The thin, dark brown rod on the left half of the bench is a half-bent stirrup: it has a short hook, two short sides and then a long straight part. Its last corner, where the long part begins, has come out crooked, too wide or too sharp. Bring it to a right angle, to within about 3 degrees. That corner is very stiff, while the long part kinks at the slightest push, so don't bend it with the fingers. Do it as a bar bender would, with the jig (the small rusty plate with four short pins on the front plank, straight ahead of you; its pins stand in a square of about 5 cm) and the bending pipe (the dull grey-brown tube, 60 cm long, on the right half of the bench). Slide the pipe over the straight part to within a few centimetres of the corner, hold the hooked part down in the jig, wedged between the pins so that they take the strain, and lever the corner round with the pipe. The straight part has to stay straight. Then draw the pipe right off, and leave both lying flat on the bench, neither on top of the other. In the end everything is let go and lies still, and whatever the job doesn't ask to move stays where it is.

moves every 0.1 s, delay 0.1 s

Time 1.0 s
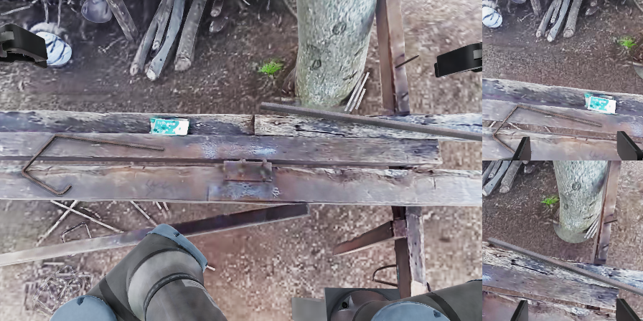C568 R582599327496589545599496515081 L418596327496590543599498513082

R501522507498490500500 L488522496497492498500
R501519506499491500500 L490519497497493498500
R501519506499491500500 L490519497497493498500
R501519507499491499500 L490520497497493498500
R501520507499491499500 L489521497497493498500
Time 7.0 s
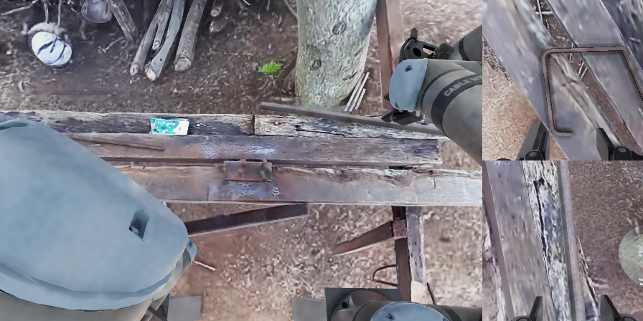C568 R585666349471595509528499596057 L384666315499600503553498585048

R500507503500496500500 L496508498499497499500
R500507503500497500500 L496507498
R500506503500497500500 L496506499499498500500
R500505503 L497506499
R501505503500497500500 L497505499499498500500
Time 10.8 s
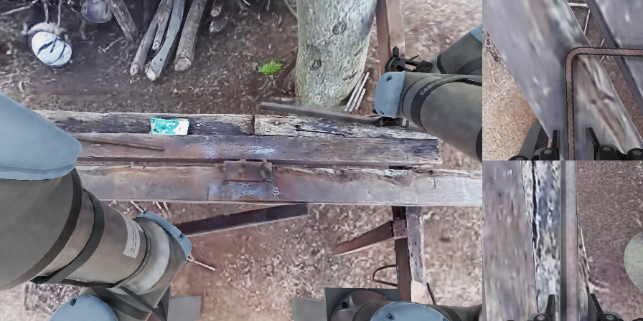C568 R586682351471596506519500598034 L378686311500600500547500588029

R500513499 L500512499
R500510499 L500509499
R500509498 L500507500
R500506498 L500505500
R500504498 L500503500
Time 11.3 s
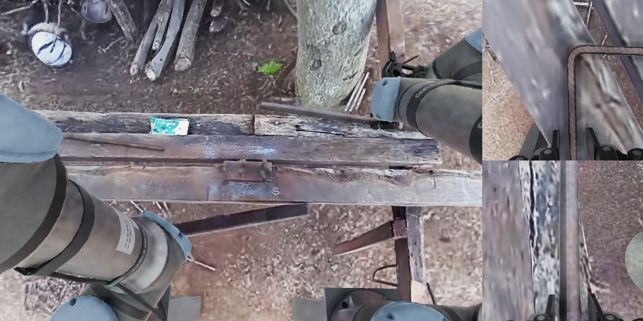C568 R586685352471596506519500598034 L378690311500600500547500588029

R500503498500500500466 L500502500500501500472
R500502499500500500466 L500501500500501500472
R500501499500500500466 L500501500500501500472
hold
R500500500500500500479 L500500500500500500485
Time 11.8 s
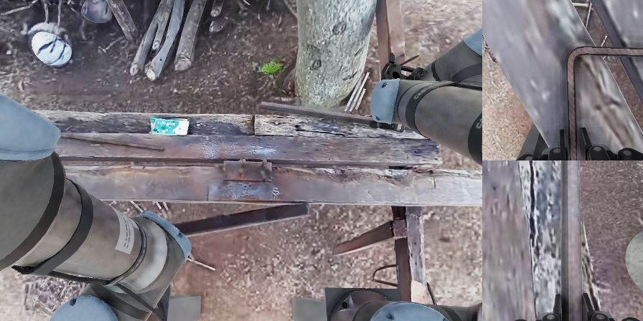C568 R586686351471596506519500598021 L378690311500600500547500588012

R500500500500500500479 L500500500500500500492
R500500500500500500479 L500501500500500500492
L500501500500500500492
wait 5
R500494500 L500494500
R500488500 L500488500
R500482500 L500482500
R500476501 L499477501
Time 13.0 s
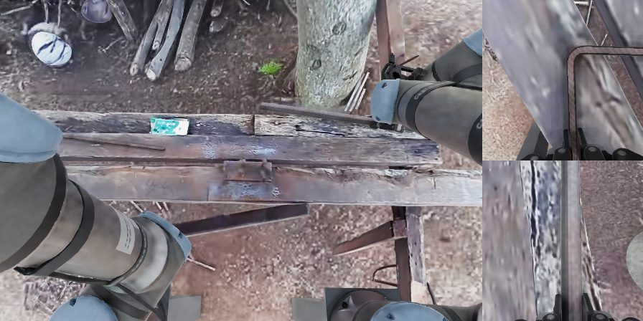C568 R586686351471596505519500598021 L379689310500600499547500588009

R500473502 L499475501
R500473502 L499475501
R500479502 L499480501
R500485502 L499486501
R500490502 L499491501
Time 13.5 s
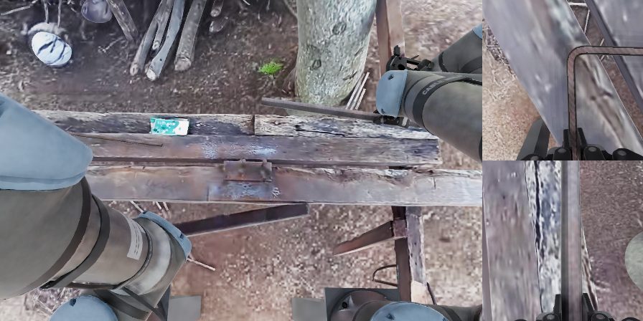C568 R586679351471596505519500598021 L379683310500600499547500588009

R500493502 L499495501
R500495502 L499496501
R500497502 L499497501
L499498501
hold
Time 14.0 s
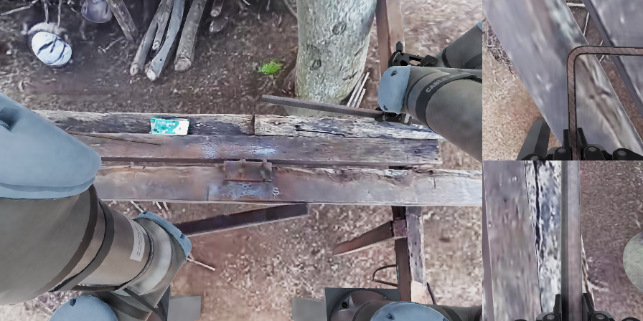C568 R586677351471596506519500598021 L379682311500600499547500588009

hold
R500502500
R500502500
R500502500
R500502499
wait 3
R502499499500499500490 L506500498
R504497500500498499490 L512500496500499499492
R506495500499496499490 L517500495
R508494500499496499490 L521500494500498499492
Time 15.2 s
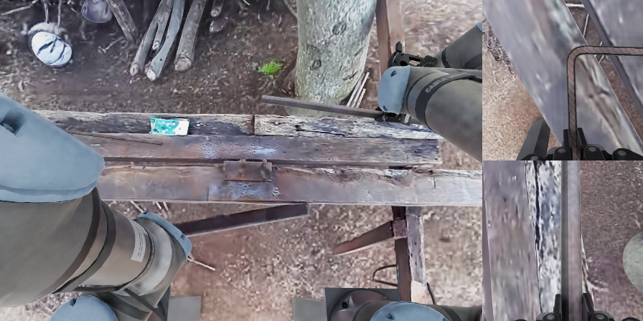C568 R586677351471596505518500598021 L379681310500600500547500588009

R509492501499495499490 L523500494500497499492
R509492501500495499490 L525500493499497499492
R509492501500495499490 L525500493499497499492
R508493501500496499490 L521500494
R508493501500496499490 L521500494500498499492
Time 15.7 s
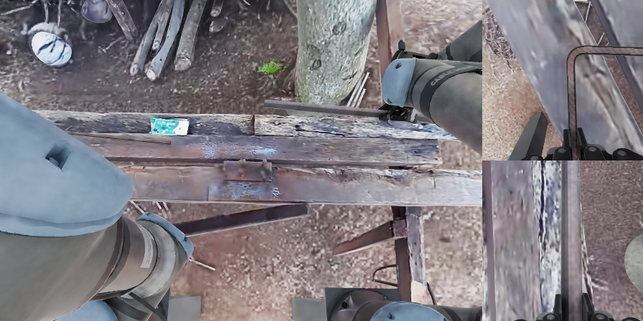C568 R588676351472596503513501599021 L386681309501600499544500590009

R508492501500496498490 L521500494500498499492
R508492501500496498490 L523500494500497499492
R509492501500496498490 L524500494500497499492
R509491501500496499490 L525500493499497499492
R509491501500495499490 L525500493499497499492
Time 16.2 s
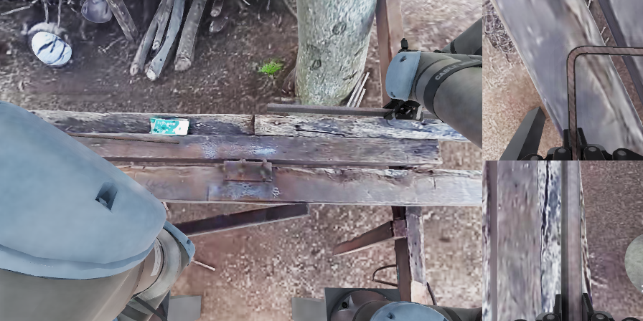C568 R590675351474596501509501600021 L392681307502600499542500591009

R509491501500495499490 L525500493
R508492501500496499490 L521500494
R508492501500496499490 L521500494500498499492
R508492500500496499490 L521500494
R508492500500496498490 L523500493500497499492
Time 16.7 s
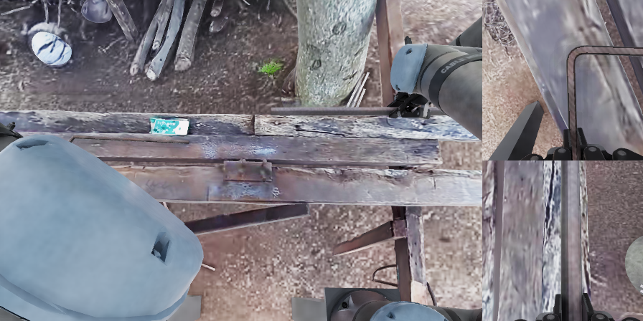C568 R593673351475597500504501600021 L399681305502600499540500592009

R509492500500496498490 L524500493500497498492
R509491501499495498490 L525500493500497498492
R509491501499495499490 L525500493499497498492
R509491501499495499490 L525500493
R508493501500496499490 L521500494
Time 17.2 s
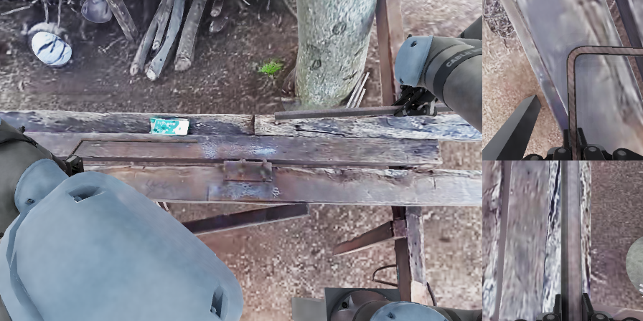C568 R595671351476597498499502600021 L406681303504600499537500593009

R507494501500497499490 L521500494500498499492
R506495500500497499490 L521500494
R506495500 L523500494500497499492
R506495500500497499490 L524500494
R506494501500497499490 L525500494500497499492
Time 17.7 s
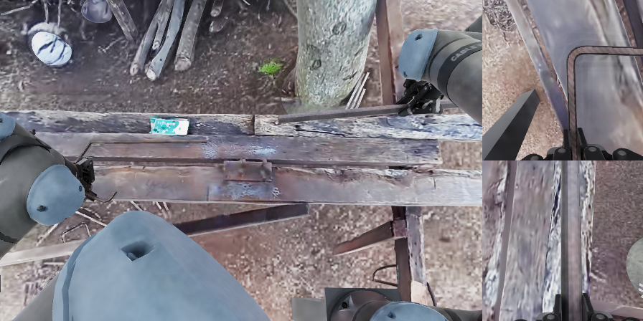C568 R597670351477597497496503600021 L412681302505600498535500594009

R506494501500497499490 L525500493500497499492
R506494501500497499490 L525500493500497499492
R505495501 L521500494
R505495501 L521500494499498499492
R505495500500498499490 L521500494499498499492
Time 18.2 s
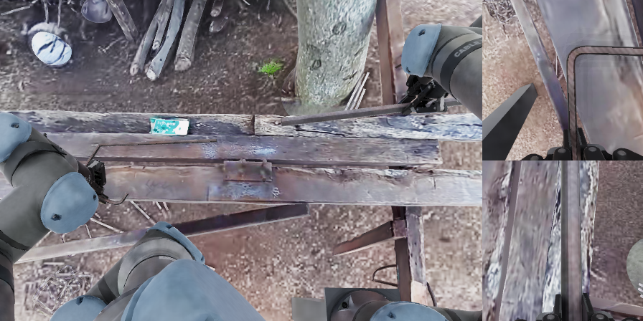C568 R598669351478598496493503600021 L419681300505600499532500595009

R506494500500497499490 L523500494499498498492
R506494500500497499490 L524500493
R506494501500497499490 L525500493500497498492
R506494501500497499490 L525500493500497499492
R506494501500497499490 L525500493500497499492
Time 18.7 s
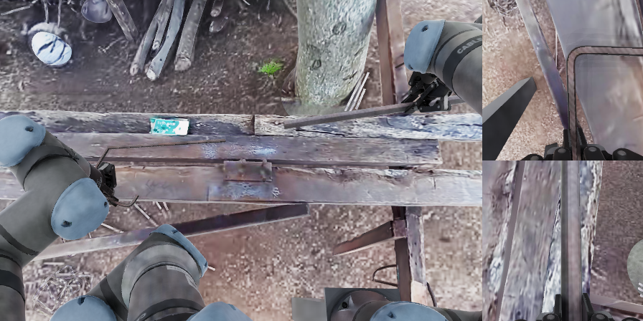C568 R599668351479598495490503599021 L425681298507600498530500595009

R505495501 L521501494
R505495500 L521501494
R505495500500498499490 L521501494500498499492
R505494500500497499490 L523500494500498499492
R506494500500497499490 L524500493500497498492
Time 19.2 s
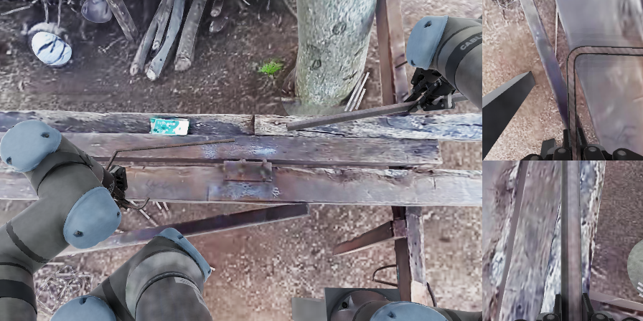C568 R601667351480598494488504599021 L432681296507600498528500596009

R506494501500497499490 L525500493499497498492
R506494501500497499490 L525500493499497498492
R506494501 L525500493499497499492
R505494501 L521500494
R504495500500498500490 L521500494
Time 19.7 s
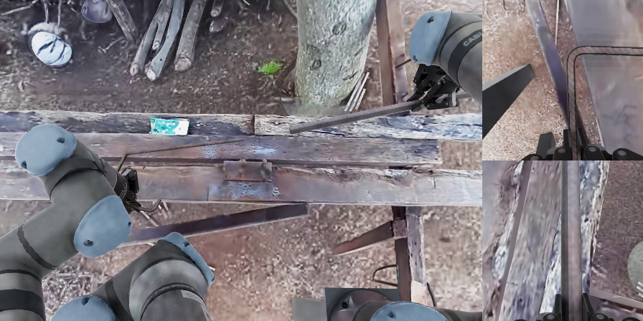C568 R602666351481598493484504599021 L439681294509600498525500597009

R504496500 L521500494500498499492
R503496500 L522500493
R503496501 L524500493500497498492
R503497501500499499490 L524500493500497498492
R503497501 L525501493500497498492
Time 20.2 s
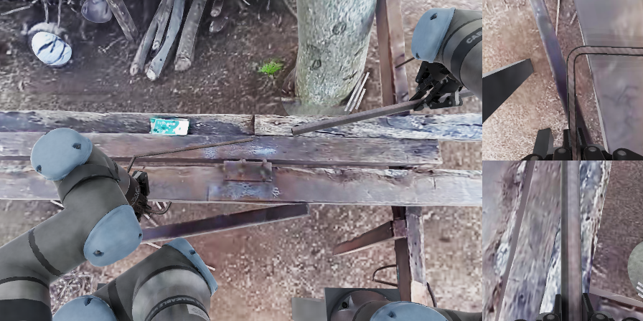C568 R603665351481598493483504598021 L445681293509600498523500597009

R503497500 L525501493500497499492
R502497500 L521501494
R502497500 L521500494
R502497501501499500490 L521500494500498499492
R502497501 L522500493
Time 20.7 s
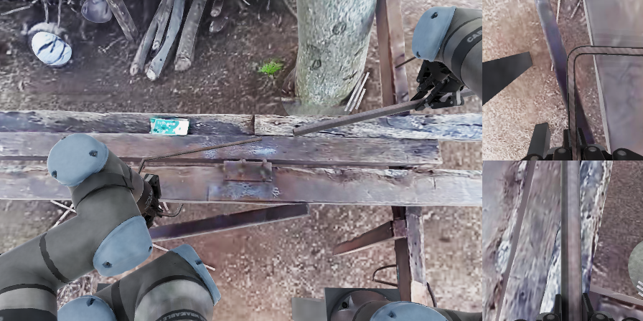C568 R604665351482598492482505598021 L452681291510599499520499598009

R502497501 L524500493500497498492
R502497501500499500490 L524500493499497498492
R502497501 L524500493499497499492
R502498500500499500490 L524500493499497499492
L521500494
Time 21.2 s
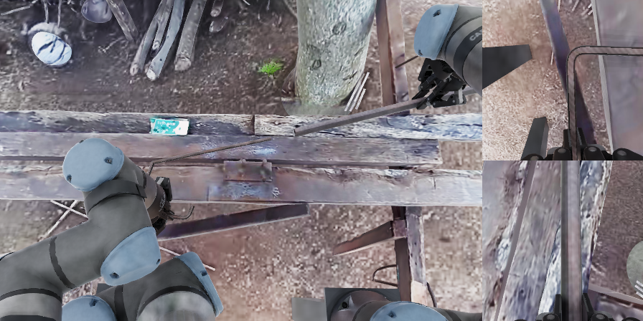C568 R604664351482598493481504598021 L459681289512599499518499598009

L519500494
R501500499 L518500495500498499492
R501500499500499499490 L517500495
L516500496
L514500496
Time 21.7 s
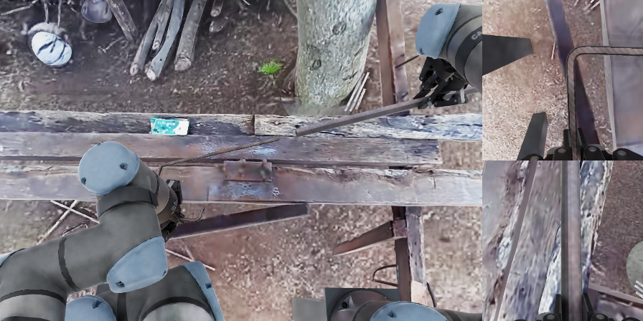C568 R605663351483598493480504598021 L464681288512599498516500599009

L513500496500498499492
R499500500 L512501496
L511501497
L510501497
R500500500 L509500497
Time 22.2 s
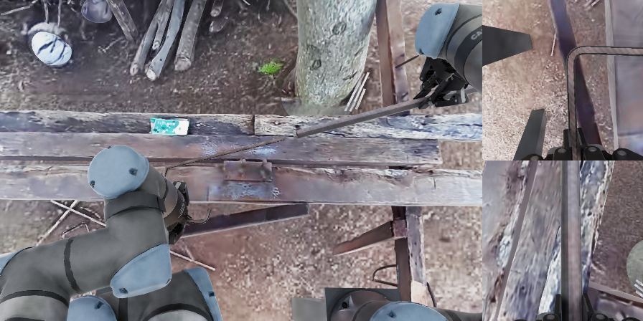C568 R605663351483598493480504598021 L468681287513599499514499599009

L508500497
L507500498
L506500498
R501499500 L506500498500499499492
L505500499
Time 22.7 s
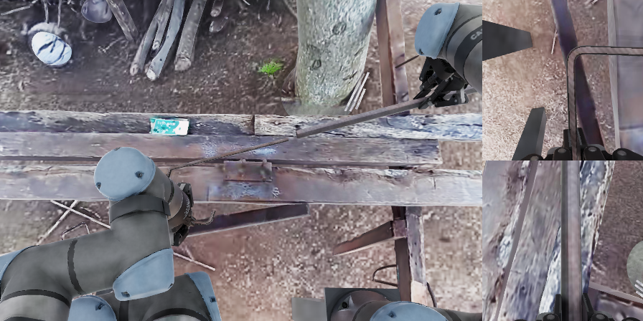C568 R605663351483598493480504598021 L470681286513599499514500599009

L505500499
L505500499
L505500499
R501500500500499500490 L505500498
R501500500 L504501498
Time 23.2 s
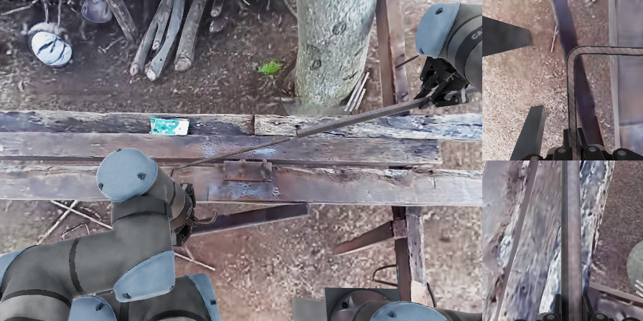C568 R605663351483598493480504598021 L472680286514599499513499599009

L504501498
L504501499
L504500499
L505500499500499500492
L504500499
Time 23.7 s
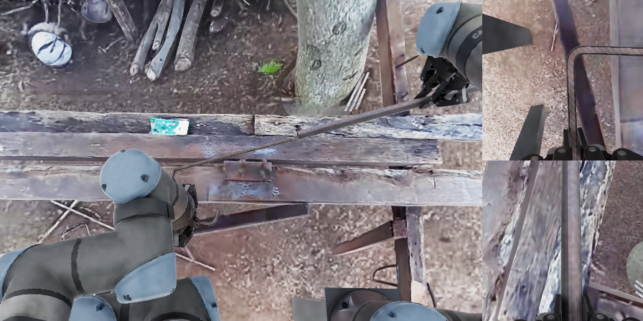C568 R605663351483598493479504598021 L473681285514599499513499599009

L503500499
hold
hold
hold
hold
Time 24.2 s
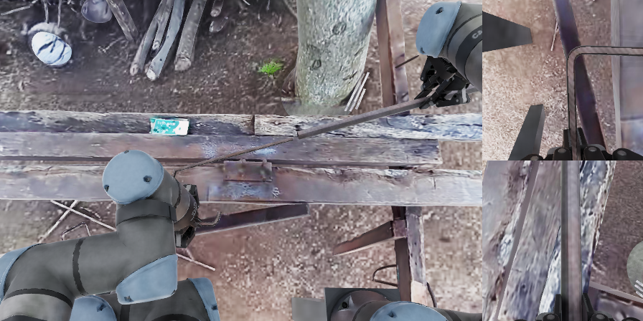C568 R605663351483598492479504598021 L474681285514599499512499599009

R499502499
R499504497
R499504497
R498504497
R496503497
R495502498
R493501498
R493500498
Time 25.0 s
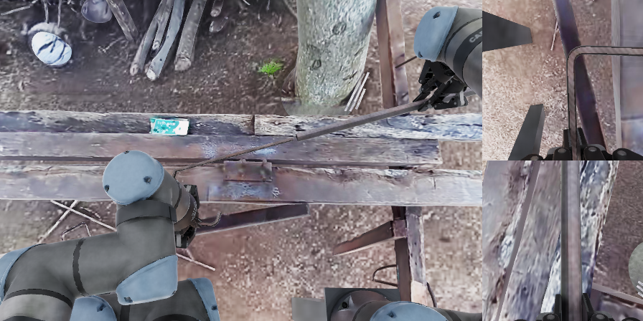C568 R605665350483598492479504598021 L474681285514599499512499599009

R493500498
R494500499
R494500499
R494499499
R494499499
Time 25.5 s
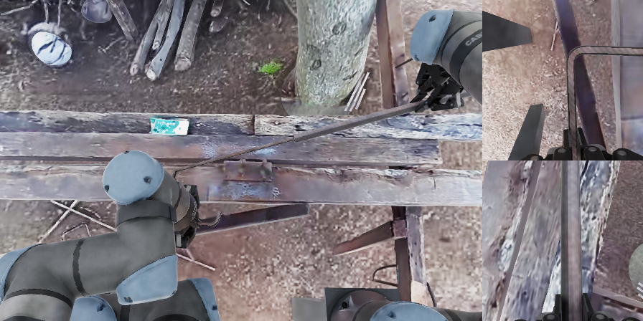C568 R603665349483598492479504598021 L474681285514599499512499599009

R495499499
R495499500
R495500500
R495500500
R495500499
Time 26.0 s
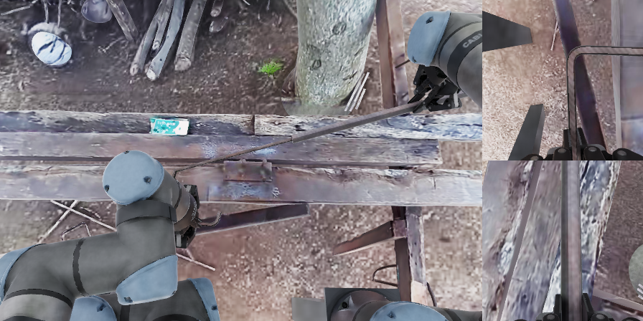C568 R602665349483598492479504598021 L474681285514599499512499599009

R495499499
R495499499
R495499499
R495499499
R495500499
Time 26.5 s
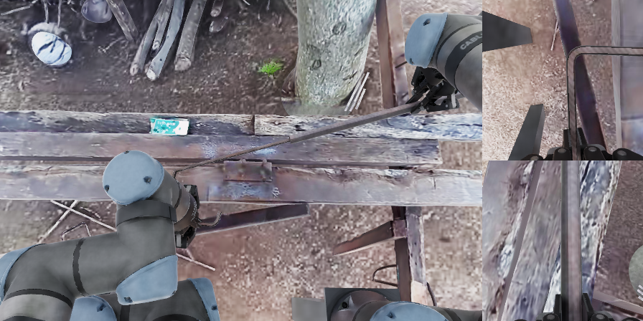C568 R601665349483598492479504598021 L474681285514599499512499599009

R495500499
R496500500
R497499500
R498499500
hold
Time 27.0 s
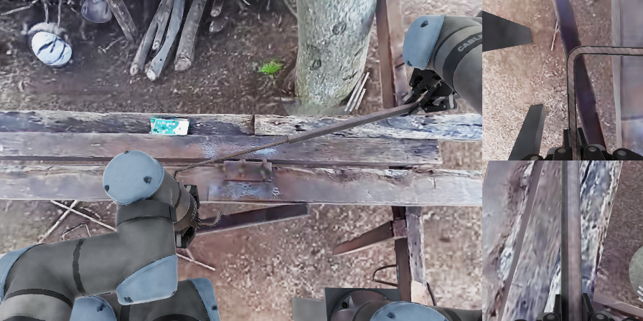C568 R600665349483598492479504598021 L474681285514599499512499599009

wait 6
R498501505500499500490 L504500502500499500492
R496501511500498500490 L508500503500498500492
R494502516500496500490 L513500504500497500492
R492503520499495500490 L516500505500496500492
R491503521499495500490 L518500506500495500492
R491503522499495500490 L520500506500495500492
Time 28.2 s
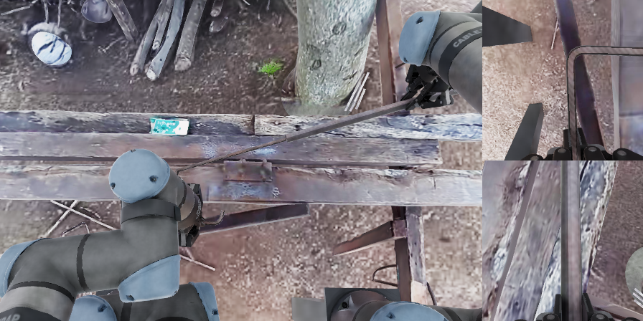C568 R598665352483598492477504597021 L476681286514599499510500600009

R493503518499496500490 L517499505501496500492
R492503518500496500490 L517499506501496500492
R492503519500496500490 L518499506501496500492
R491503520500495500490 L519500507500495500492
R490504521499495499490 L520500507500495500492
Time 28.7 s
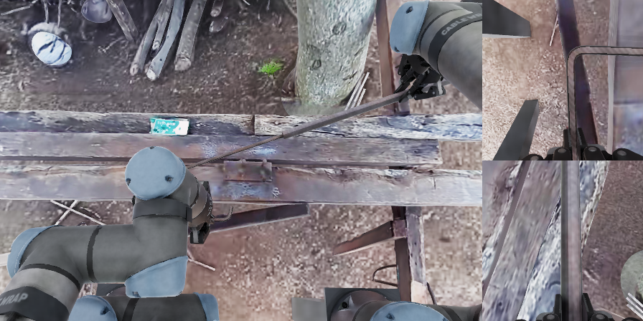C568 R595666358484598491472504596021 L481681287514599500505499600009

R490504522499494499490 L521500507500495500492
R489504522499494499490 L521500507500495500492
R491503518499495500490 L518500506501496500492
R490503518499495500490 L518500506501495500492
R490504518500495500490 L519500507501495500492
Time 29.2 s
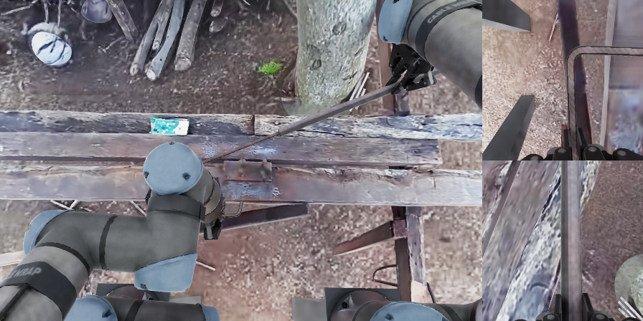C568 R592667364485598490467505594021 L487681289514599501500499600009

R489504519500495500490 L520499508500495500492
R488504520500494500490 L522499508500494499492
R488504520499494500490 L522499508500494499492
R488504519499494500490 L521500508500494500492
R488504519499494500490 L522500508501494500492
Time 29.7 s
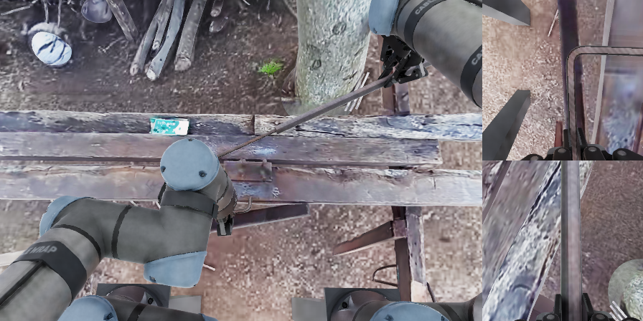C568 R589667369485598489462504592021 L493681291514599502494499600009

R487504518500494500490 L523500508501495500492
R487504518500494499490 L523500509501494500492
R487504518500494499490 L523500509500494500492
R486504517500494499490 L524500509500494500492
R488503515500494500490 L521500508500495500492
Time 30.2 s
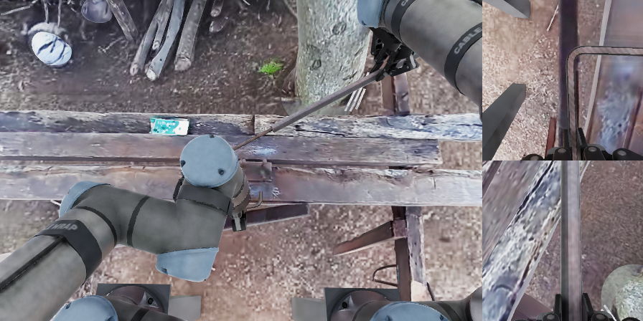C568 R585668375486598488456505590021 L500681294514599503488499599009

R488503514500494500490 L521500508500495500492
R488503514499494500490 L521500508501495500492
R487504514499494500490 L522499509501494500492
R487504514499494500490 L523499509501494500492
R486504514500494500490 L523499510501494500492
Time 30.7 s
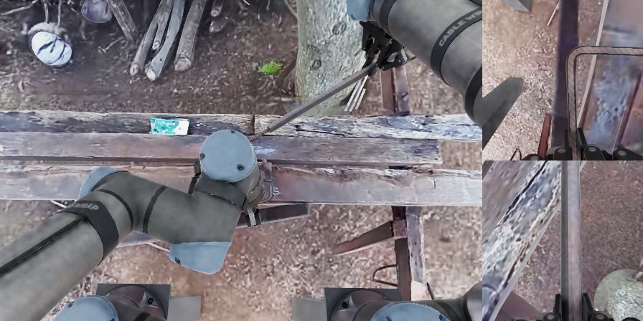C568 R581669379487598487451505587021 L506681296513599504482499598009

R488504512500494500490 L520500508500495500492
R488504511500494500490 L521500509500495500492
R488504511500494500490 L521500509500494500492
R487504510500494500490 L522500509500494500492
R487504510500494499490 L523500510500494500492
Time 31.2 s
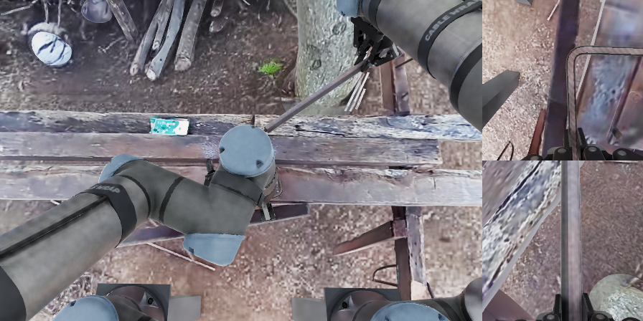C568 R577670383487598487446504584021 L512681299513599505476499597009

R486504510500494499490 L523500510501494500492
R488503509500495499490 L520500509501495500492
R488503508500494500490 L520500509501495500492
R488503508500494500490 L520500509500494500492
R488504507500494500490 L521500509500494500492
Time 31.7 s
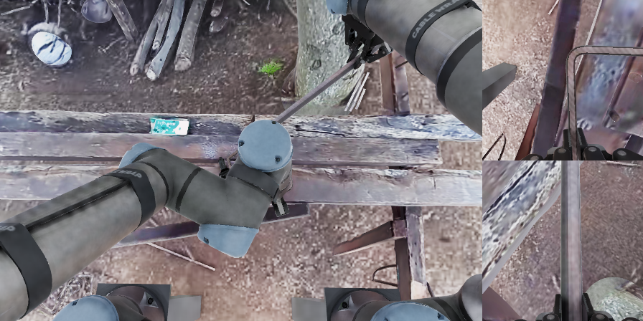C568 R573670386488598486441504580021 L519681301513599506470498596009

R488504507499494500490 L522500510500494500492
R487504507499494500490 L523500510500494500492
R489504506499495500490 L520499509501495500492
R489504505500494500490 L520499509501495500492
R490504504500494500490 L520499509501494500492
